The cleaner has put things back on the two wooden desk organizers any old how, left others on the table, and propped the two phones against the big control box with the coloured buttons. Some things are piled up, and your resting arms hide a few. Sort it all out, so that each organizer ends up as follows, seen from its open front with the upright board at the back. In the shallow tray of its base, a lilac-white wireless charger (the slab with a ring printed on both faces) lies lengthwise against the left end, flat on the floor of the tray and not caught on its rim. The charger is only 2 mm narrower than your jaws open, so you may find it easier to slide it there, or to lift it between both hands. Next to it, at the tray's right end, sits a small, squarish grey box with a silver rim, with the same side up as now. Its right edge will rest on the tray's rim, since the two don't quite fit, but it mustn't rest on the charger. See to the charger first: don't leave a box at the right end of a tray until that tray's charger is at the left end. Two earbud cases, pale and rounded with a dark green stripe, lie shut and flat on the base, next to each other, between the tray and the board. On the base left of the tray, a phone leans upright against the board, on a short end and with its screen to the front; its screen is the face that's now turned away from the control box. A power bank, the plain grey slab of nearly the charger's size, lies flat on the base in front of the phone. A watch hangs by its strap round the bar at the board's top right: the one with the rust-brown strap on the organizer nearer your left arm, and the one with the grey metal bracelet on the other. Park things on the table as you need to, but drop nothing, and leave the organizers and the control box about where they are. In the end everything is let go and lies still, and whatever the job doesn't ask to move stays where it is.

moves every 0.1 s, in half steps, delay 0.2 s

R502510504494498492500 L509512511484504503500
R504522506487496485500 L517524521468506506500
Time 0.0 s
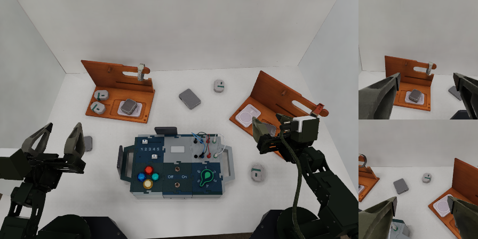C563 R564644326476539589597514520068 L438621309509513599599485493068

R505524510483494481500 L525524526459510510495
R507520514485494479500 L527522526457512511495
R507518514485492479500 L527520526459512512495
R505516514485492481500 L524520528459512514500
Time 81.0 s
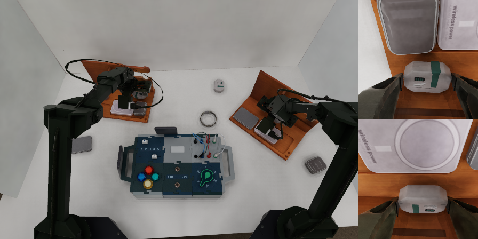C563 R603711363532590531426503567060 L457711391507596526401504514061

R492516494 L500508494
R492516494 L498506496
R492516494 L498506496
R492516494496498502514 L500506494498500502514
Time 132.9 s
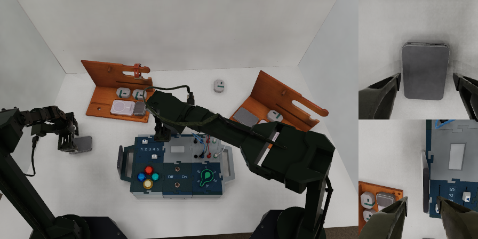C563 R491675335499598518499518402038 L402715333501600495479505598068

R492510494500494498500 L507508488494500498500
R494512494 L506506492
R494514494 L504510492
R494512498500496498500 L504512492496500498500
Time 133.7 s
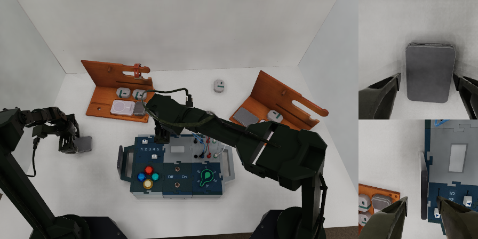C563 R491680334500599517501517401038 L402716331502600492478508597068

R496514500 L504508494504500500500
R496514500 L504508492506502500500
R494506502 L504504494
R496504500 L502500496
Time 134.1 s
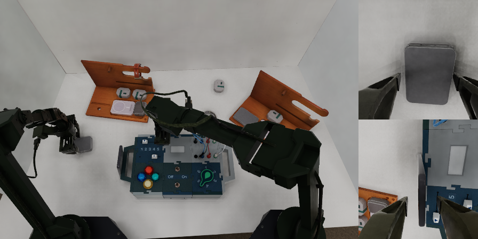C563 R491683334502599515501515401038 L403717331502600494478506597068

L502496498
L502496498
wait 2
L500496500
hold
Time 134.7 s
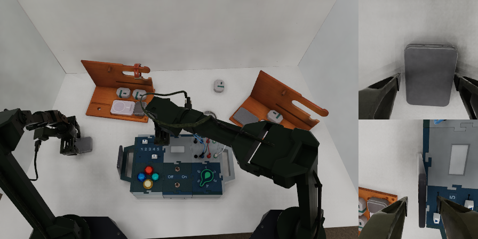C563 R491684334501599516501516401038 L403718330502600495479505598068

hold
hold
hold
R500500500500498498462 L500500500500498500483
R498500500500498498462 L500498502500500500483
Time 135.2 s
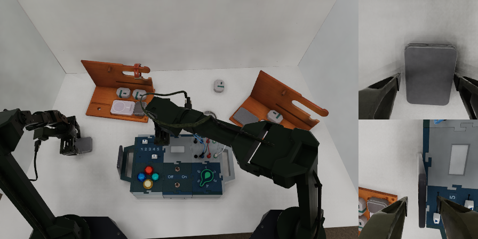C563 R491684334501599516501516401038 L403718330502600495479505598068

R498498500500500500477 L500500500500500500489
R498496502500500500493 L500500500500500500489
R496496500500500500493 L500500500500498500489
R498496502500500500492
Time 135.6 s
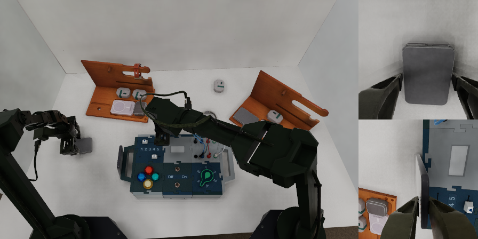C563 R491684334502599515502515401009 L403718330502600495479505598062

hold
R498496500
R498482502502500502493 L500492504
R496468504504500504492 L498484508504500502490
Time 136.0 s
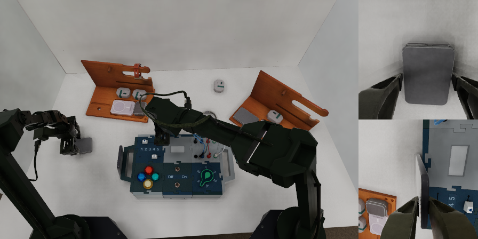C563 R491684334502599515502515401009 L403718330502600495479505598062

R506454508502490502492 L497484510
R517442513502478502492 L498486506
R537444522500468500492 L498492502
R554456531498464500492 L500492502
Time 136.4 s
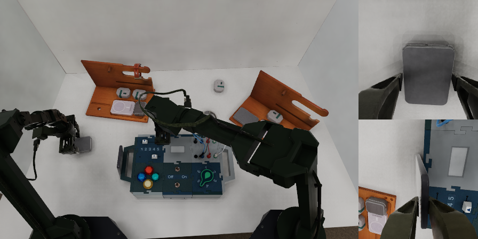C563 R491682334503599515507515401009 L403716331501600496479504598062

R570472536496462498492 L500484504
R576476539498462498492 L500476504500502500490
R574478535498462498492 L503472518500506500490
R570478532498462498492 L506472528500508500490
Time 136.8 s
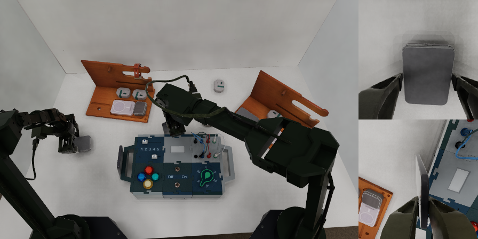C563 R499677339501599512533511406009 L403714331501600497479504598062

R568480532498462500492 L507474547502510502490
R572482532498462500492 L513478555502512502490
R572482532498462500492 L515484557502512500490
R570484532498462500492 L515490555500512500490
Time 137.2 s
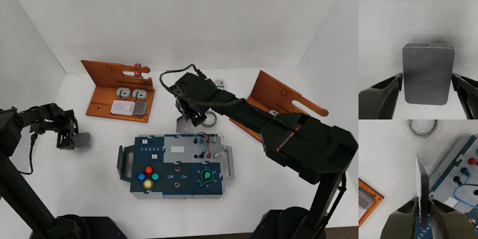C563 R510675344500600509558507419009 L403710334501600496482505598062

R572484530498462500492 L515498551500512500490
R570484530500462500492 L515500551498512500490
R572484530500462500492 L515502551498512500490
R570484530500460500492 L517500553498512500490
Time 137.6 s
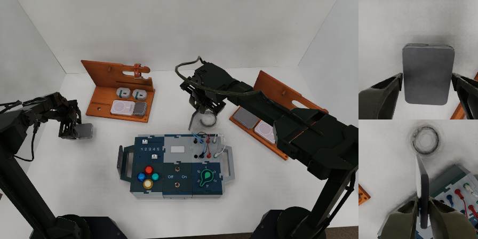C563 R522675349499600506578505437009 L405707343501600497487504599062

R570484530498460500492 L515500551498512500490
R572482532498462500492 L515500551500514500490
R570480534500462502492 L515500551500514502490
R568482536502462502493 L515500551500512502490
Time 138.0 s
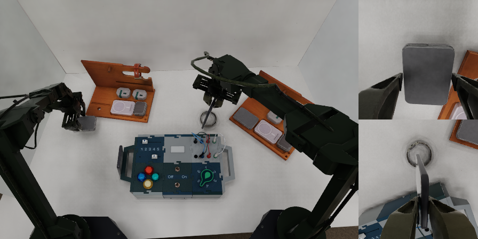C563 R533674354499600503593502462009 L408705351501600496492504600062

R568482536500462504493 L515500553498512500490
R566484536500462504492 L517498553500512500490
R568488536500464504492 L517498553500512500490
R566492536500462502492 L517498553500512500490
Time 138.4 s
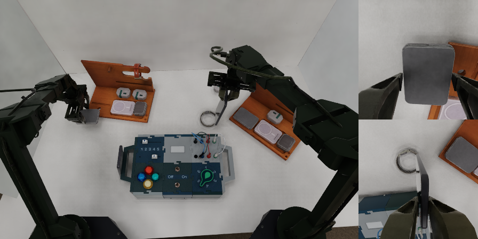C563 R544672359497600500599503489009 L410704358501600495498505600062

R566494536498462502492 L517498553500512500490
R566494534498462502492 L517498553500512500490
R568494534498462504492 L517502553500512502490
R568492534500462504492 L517504553500512502490
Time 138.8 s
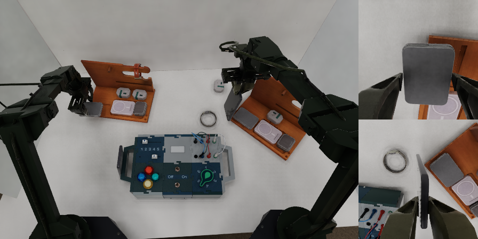C563 R555671364496600498598504517009 L412703366501600495503505600062

R568494534500462504492 L513516543500512500490
R568494534500462504492 L510524531500510500490
R568494534500462504493 L507524518502506500490
R568494534498462506492 L505522512
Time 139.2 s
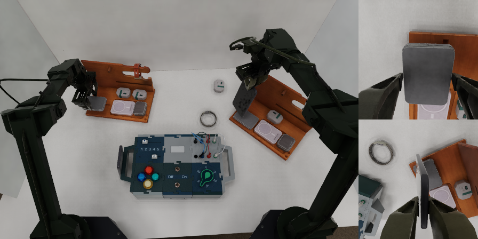C563 R566670369496600495590506543009 L414705373501600494509506599062

R568498532500462506492 L505518512
R560502528500466506492 L505516510
R547500523500478504492 L507514510
R531510516500486504492 L505512510
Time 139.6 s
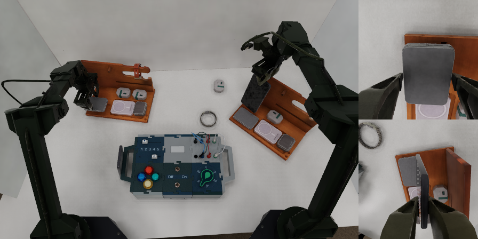C563 R578671374495600492575509566009 L414708374501600494509506599062

R521516511502490504492 L505512510
R515520509502492504492 L505512510
R514514507 L505510510
R510512505 L505508510
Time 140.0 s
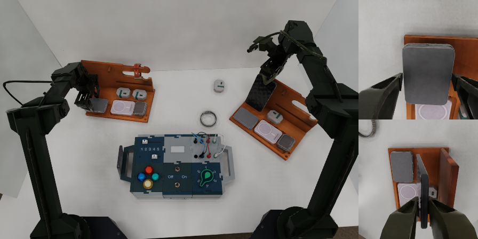C563 R582673376494599491566511574009 L414709374501600494509506599062

R508512502 L505508510
R506514500 L505508510
R506518498 L505510510
R506520496 L505510510
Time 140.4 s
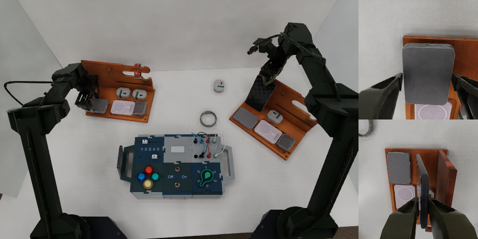C563 R583675377494599491565510575009 L414710374501600494509506599062

R506514496 L505508510
R506508496 L505504510
R506502496 L507502510
R506504496 L507502510
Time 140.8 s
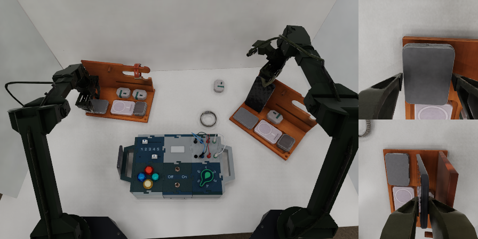C563 R583678377494599491565510575009 L414712374501600494509506599062

R506502496 L507502510
R506502498 L504502506
R504500498 L502500506
hold
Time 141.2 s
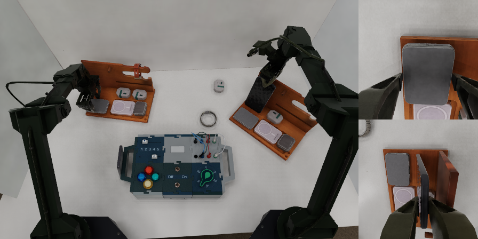C563 R583678377493599491565511575009 L414712374500600494510505599062

hold
R498496500
hold
hold
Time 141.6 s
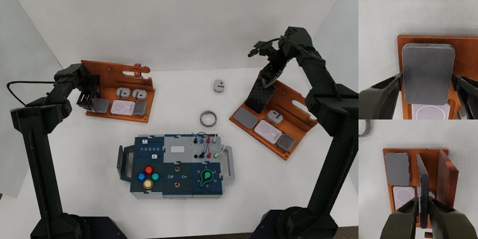C563 R584679377493599491566511574009 L415712375500600495511505599062

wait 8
R504498502502498498492 L502504502
R508498506506498496492 L502508504
R506504506506498496492 L502512504
R504506506 L502514502
R504502504 L500510500
hold
hold
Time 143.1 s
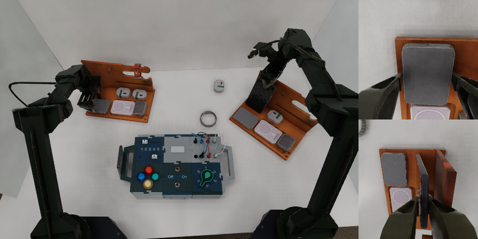C563 R584680378494600493565509575009 L414714375500600495511505599062

hold
R502500500500500500514 L502500500502500500514
R502500500500500500506 L502500500502500500507
L502500498500500500505
